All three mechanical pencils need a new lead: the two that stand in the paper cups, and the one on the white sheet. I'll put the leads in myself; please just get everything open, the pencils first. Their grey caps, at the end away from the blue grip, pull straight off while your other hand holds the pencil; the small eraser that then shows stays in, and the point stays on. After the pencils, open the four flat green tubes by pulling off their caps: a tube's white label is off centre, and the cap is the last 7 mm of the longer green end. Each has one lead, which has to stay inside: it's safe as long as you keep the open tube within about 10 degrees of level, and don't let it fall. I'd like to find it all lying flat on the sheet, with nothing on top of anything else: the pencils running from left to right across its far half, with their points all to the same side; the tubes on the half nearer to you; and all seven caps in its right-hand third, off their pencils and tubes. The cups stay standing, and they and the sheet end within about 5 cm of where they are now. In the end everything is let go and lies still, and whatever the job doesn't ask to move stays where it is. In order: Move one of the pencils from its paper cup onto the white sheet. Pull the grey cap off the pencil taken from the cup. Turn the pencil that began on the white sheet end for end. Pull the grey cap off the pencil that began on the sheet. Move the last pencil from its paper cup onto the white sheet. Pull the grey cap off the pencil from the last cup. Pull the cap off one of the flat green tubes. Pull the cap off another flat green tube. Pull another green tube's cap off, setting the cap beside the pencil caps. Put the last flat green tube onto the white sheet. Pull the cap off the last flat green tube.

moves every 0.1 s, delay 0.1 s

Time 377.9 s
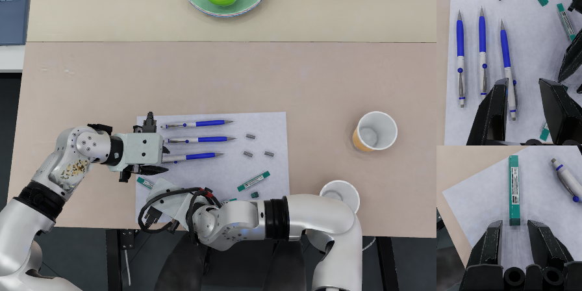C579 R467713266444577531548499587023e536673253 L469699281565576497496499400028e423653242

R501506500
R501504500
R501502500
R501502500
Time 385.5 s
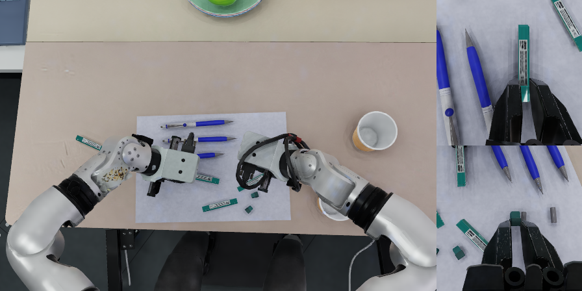C579 R507707284442579520531499595009e562656245 L480713275557581487479499402009e429659247

R516507520500507502492
R513506516500505502492
R510505513500504501492
R508505510500503501492
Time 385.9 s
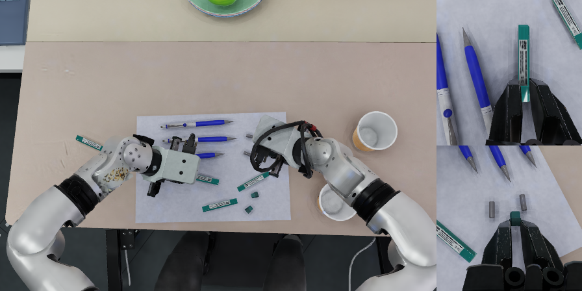C579 R512709291442578524538499593009e561658244 L480713275556582487478500402009e429659247

R505506506500504501492
R504507504500504501492
R503508503500504501492
R503508504500504502492
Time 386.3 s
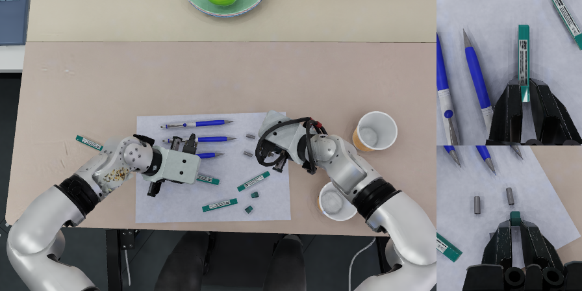C579 R514711293442577527542499591009e561659244 L480713275556582487478500402009e429659247

R503508504500505502492
R502505503500504501492
R501503501
hold
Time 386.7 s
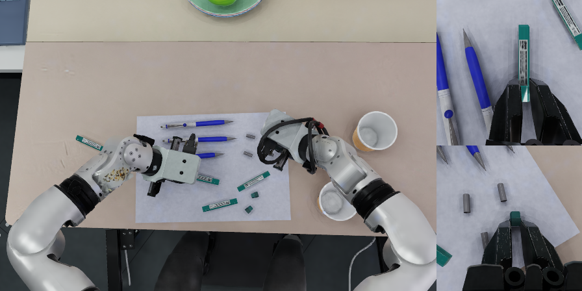C579 R515713295443576530545499589009e561661244 L480713275556582487478500402009e429659247

R500502499
R499501499
R500501499
R500501498
hold
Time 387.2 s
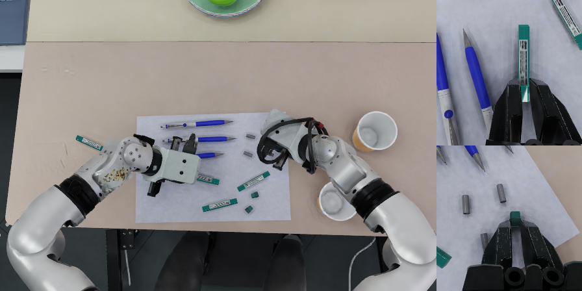C579 R515713295443576530546499589009e561661244 L480713275556582487478500402009e429659247

hold
hold
hold
R500500500500500500514 L500500500500500500514
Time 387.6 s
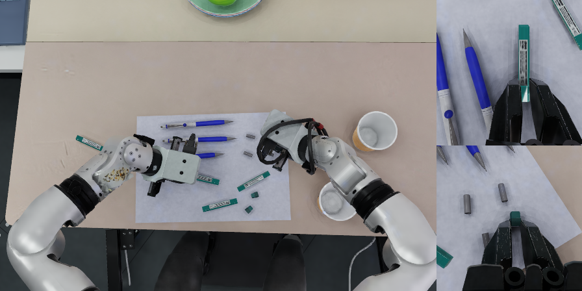C579 R515713294443576530546500589009e561661244 L480713275556582487478500402009e429659247

R500500500500500500511 L500500500500500500511
R500500500500500500508 L500500500500500500508
hold
hold
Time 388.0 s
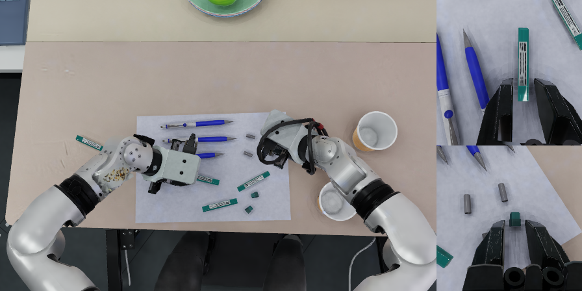C579 R515713294443576530546500589018e561661244 L480713275556582487478500402019e429659247

hold
R502492500 L499491500
R503484499 L497483500
R493480489502500503505 L483481504501500503509
R479480480504501507505 L471484509501501506509
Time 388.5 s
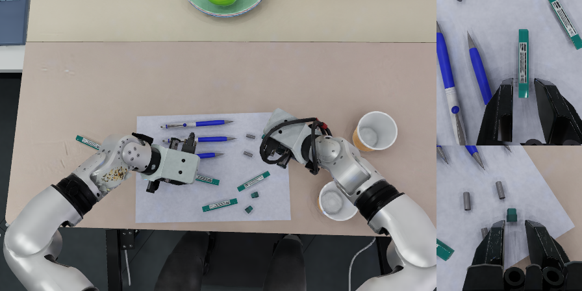C579 R516711294443576531547499588019e562659243 L479710275555583488477501403020e429657247

R472483475504502509500 L464487512502502508505
R470486473505502510500 L460491514504502511500
R469487473506503511500 L457494513504502513500
R469487473508503512500 L456496512504503514500
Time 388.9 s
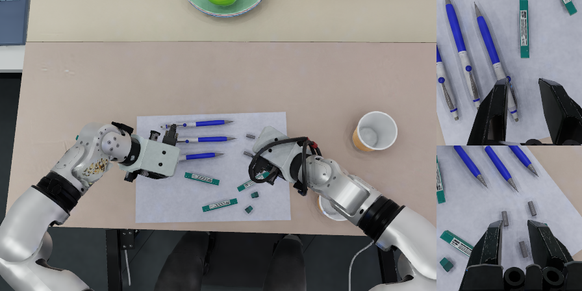C579 R508706286438569536550499587023e565659239 L468706279547588489474502403027e427653246

R468487473508503513500 L456497512504503514500
R469487473508503513500 L454497513504503514500
R468488473508503513500 L454497513504503514500
R468489473509503513500e494527492 L454498513504503515500
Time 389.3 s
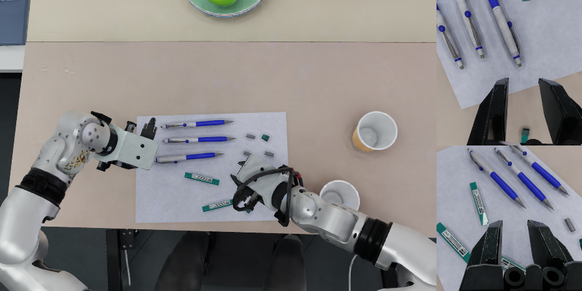C579 R497702276430555546555500583023e566665236 L453704285530595493468503405027e427651246

R469492472509503512500e491531491 L454498512504503515500
R470491474509503512500 L455499512504503514500
R476491483509503511500 L456499511504503514500
R484496486506502509500 L460500510504502513500
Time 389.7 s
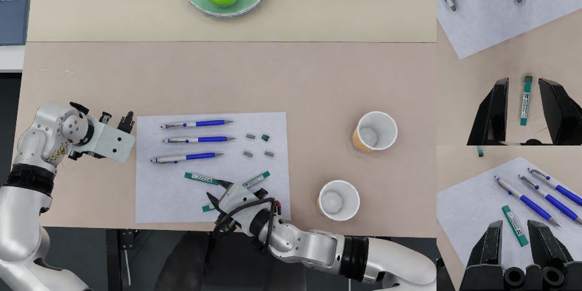C579 R488700269427542554559500581023e563673233 L440704289516599497464503407027e428650247

R489499490505501507500 L464500508503502512500
R491500492504500505500 L470501506502501510500
R493501493503500504500 L479501504501501507500
R493504495 L482502503502500507500
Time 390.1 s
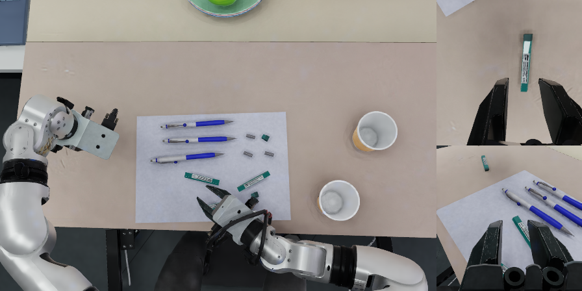C579 R485700267426533558562499579023e561678232 L430704292503600500460502408027e430651249

R493506497 L484503503502501508500
R493506497 L484504502502501509500
R494506497 L485503501501501508500
R495503495 L490505500501500505500
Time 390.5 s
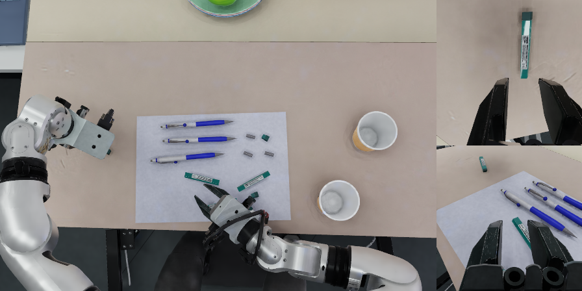C579 R483701268426532560563499578023e559680231 L426705293495600503457501410027e430651250

R496502494 L493507500
R496501494 L495508499
R496501494 L494509498
R497501494 L494506497
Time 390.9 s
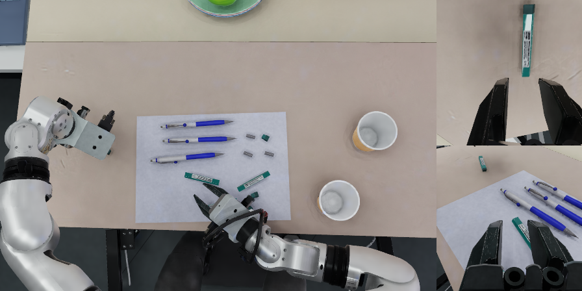C579 R483702268427532560563499578023e559680231 L425707294493600505457502410027e431652250

R496500493 L495504498
R497499494 L495502497
R498499496 L495502497
R499499498 L495502497
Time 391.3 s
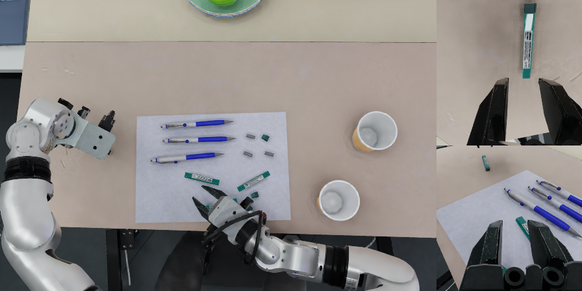C579 R482702267425531559561499579023e559680231 L426708294494600505456502410027e431652250

L494502497
L495501498
L497500499
hold
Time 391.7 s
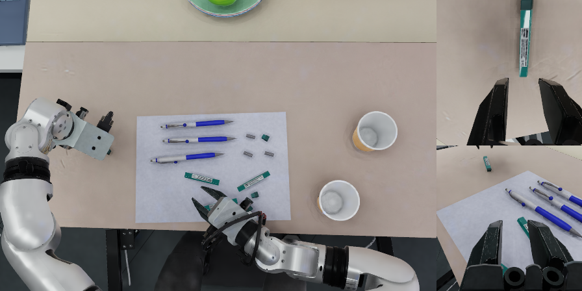C579 R482702267425531558561500579023e559680231 L424708294492600504457501409027e431653250

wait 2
L498507499499499500500
L496515500499498500500
L496518500
L496516501500498500500
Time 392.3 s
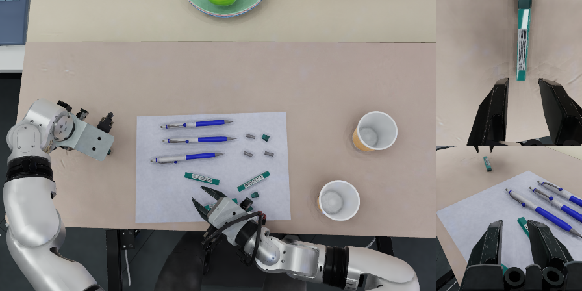C579 R482702267425531558561500579023e559680231 L424712293493600503459500409027e433655251

L496511500
L499507501
L499503500500500500494
L500502500500500500494
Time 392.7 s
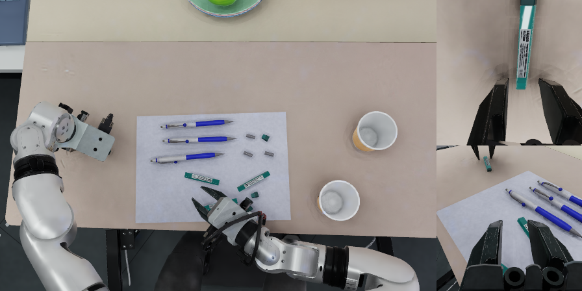C579 R482702267425531558561500579023e559680231 L423715294493600503460500408025e435657253

hold
hold
hold
hold
L500501499499501500478
